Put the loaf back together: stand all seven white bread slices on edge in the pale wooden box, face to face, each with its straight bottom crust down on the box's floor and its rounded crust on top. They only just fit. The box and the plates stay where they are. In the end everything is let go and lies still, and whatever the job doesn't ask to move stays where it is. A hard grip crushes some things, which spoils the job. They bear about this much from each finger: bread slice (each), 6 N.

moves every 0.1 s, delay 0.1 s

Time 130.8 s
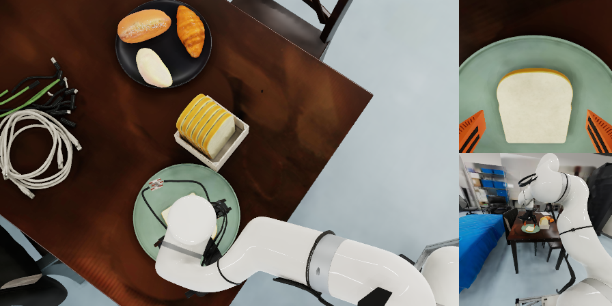C576 R480844292494600508417499444119

R500523502498500499495
R499518502
R497511501
R498509501
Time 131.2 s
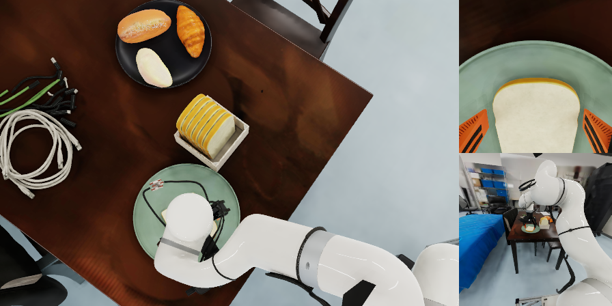C576 R481851292496600506417500444114

R498504501500501501482
R498502501500501501482
R497501501501500501488
R497500501
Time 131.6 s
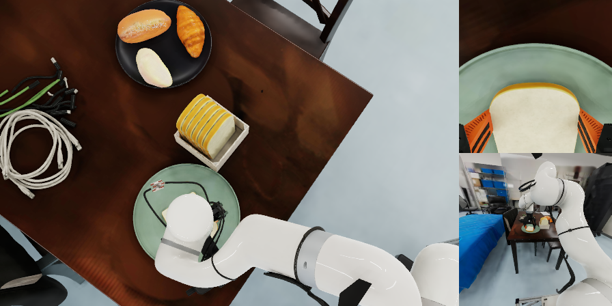C576 R481853292496600506417500444098

R497500501
R498500500
hold
R499493500
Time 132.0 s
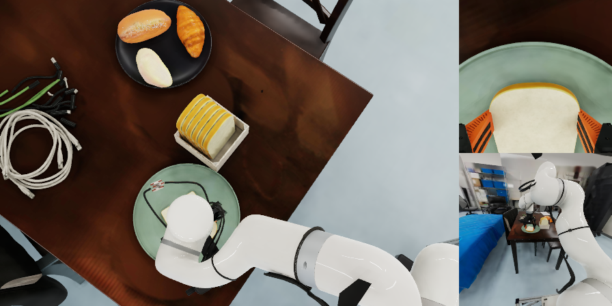C576 R480853292496600506417500444097

R499487500
R500475500
R502468499
R501478500
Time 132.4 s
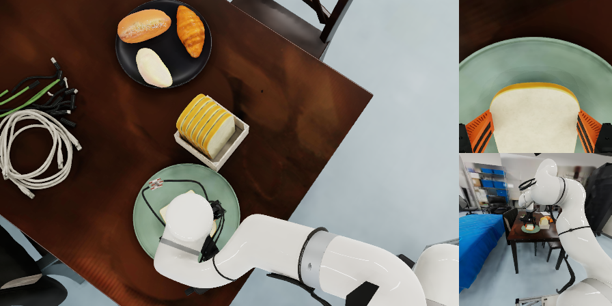C576 R480847292495600506417500444097

R501492499
R502500498
R503500498
hold
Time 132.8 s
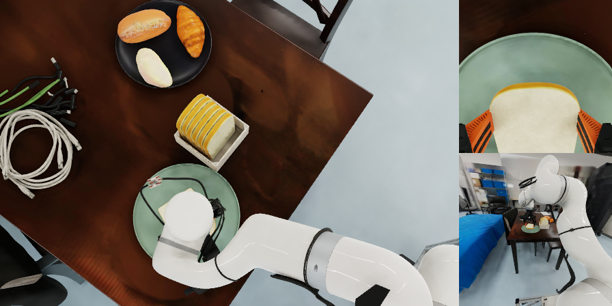C576 R480843292495600507417500444097

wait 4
R498496501499504502500
R496493501499509505500
R494488505500513508500
R492486505500515510500
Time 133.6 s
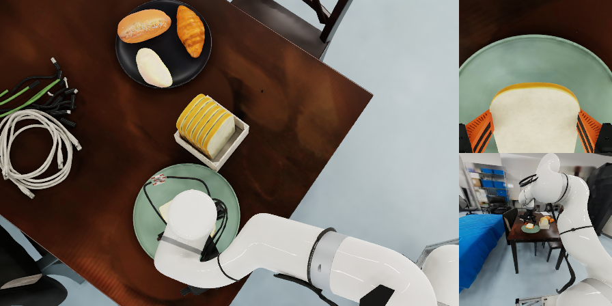C576 R479841292492600506412496452097

R492486506499516511500
R493487506499516511500
R495487506499516510500
R495487505499515510500
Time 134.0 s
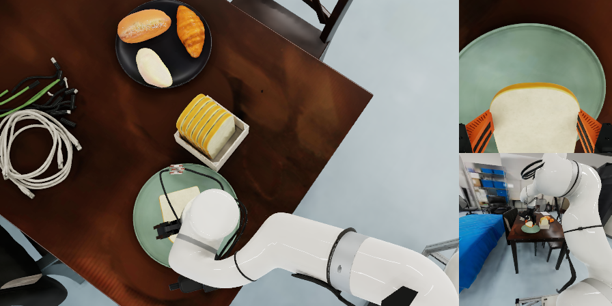C576 R476836293479598507405482474097

R495488506499515511500
R496488506499516511500
R497488506499516511500
R497489506498515511500
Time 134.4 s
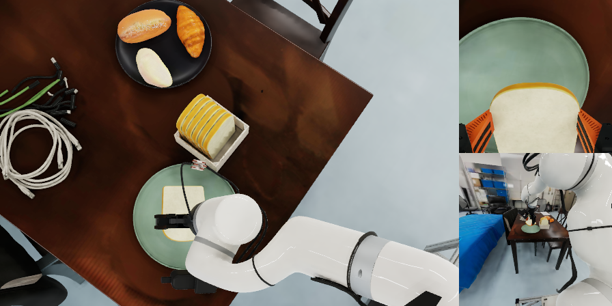C576 R474831294467594512406467497097

R498489507498515511500
R498489508498515511500
R499489508498514511500
R500490508497515511500
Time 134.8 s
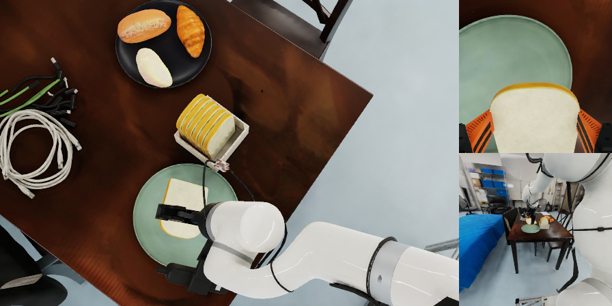C576 R473826296456588517414453519097

R501490509497515511500
R501490510497514512500
R502490510496514512500
R504491511496514512500
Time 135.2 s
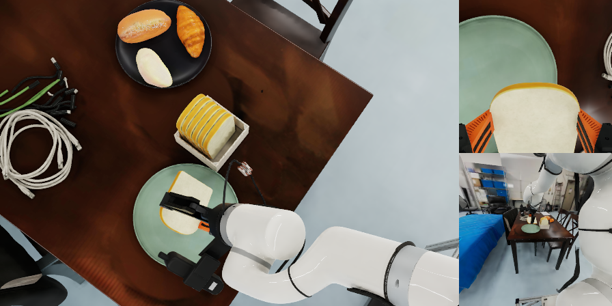C576 R473822299446581523429442539097

R504490512496513512500
R505490513496513512500
R506490515495514513500
R507491514495513513500
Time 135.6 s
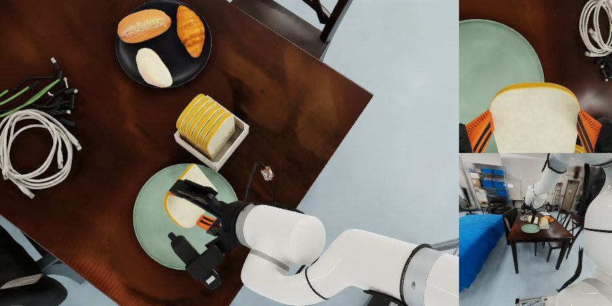C576 R475818303438573529449435556097

R508491515495512513500
R508491516494512513500
R509491517494511513500
R510491518494511514500
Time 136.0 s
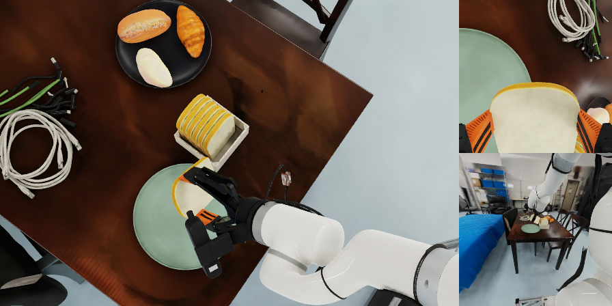C576 R478815309431564535473433570097

R512491519494511514500
R513491520493511514500
R513491521493511514500
R514492521494510514500
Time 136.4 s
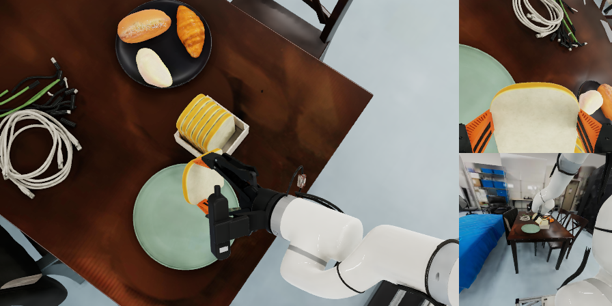C576 R482811316426553540499439579097

R514493521494510514500
R515494521493509514500
R516495523493509515500
R517497525493510515500
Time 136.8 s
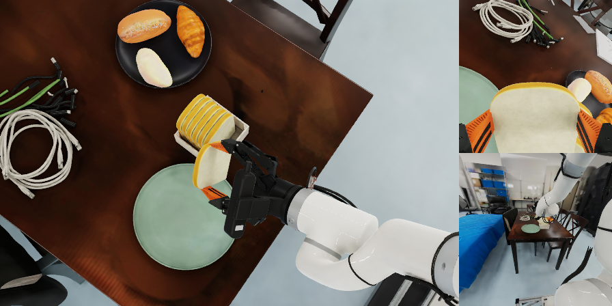C576 R488808325422542546522450584097

R517501524492510514500
R517502525492509514500
R516504525492508515500
R514506523493508514500
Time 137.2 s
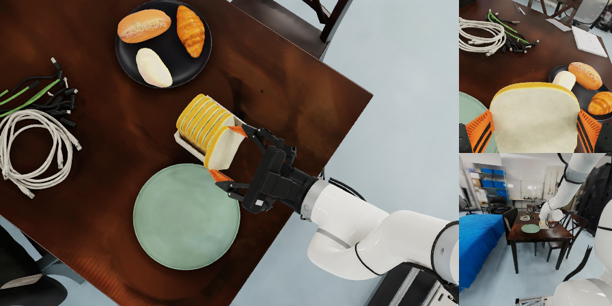C576 R494808335421531553543467584097

R508506514496505508500
R504506512496504508500
R503504514495505510500
R504507514495505509500
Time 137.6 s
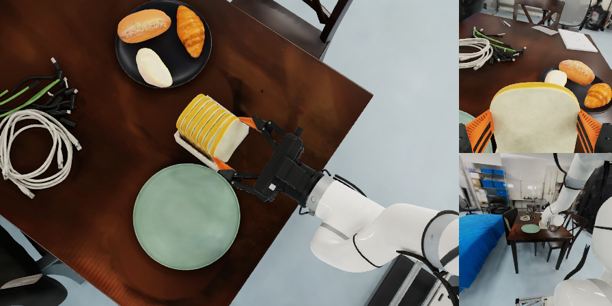C576 R497810341421525557554481582097

R501505511496503508500
R498505508496502506500
R497503506497502505500
R497501506499502505500
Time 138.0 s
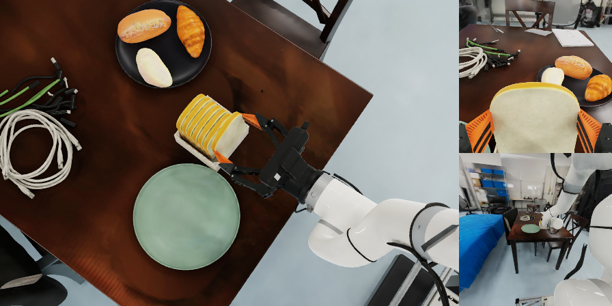C576 R498813344422521559559493581097

R497502505499501504500
R496502504498501504500
R496499504499502504500
R497500504499502504500
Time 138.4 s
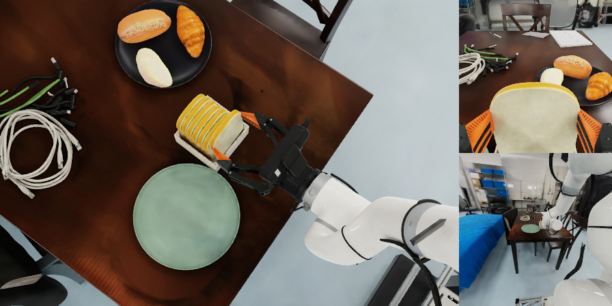C576 R497815346422519560561498579097

R497499501
R499498501
R499496501
R499496501
